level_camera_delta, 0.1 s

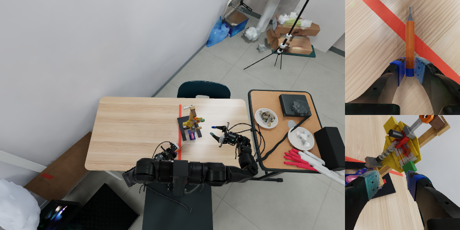R 241 1098 458, -87 17 46, 23 -70 68, 33. L 16 1299 374, 50 75 44, 67 -2 -74, 10. Camera 1328, 0 89 46, 100 0 0

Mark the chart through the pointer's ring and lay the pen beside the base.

R500500500500500500499 L500514502502500501490
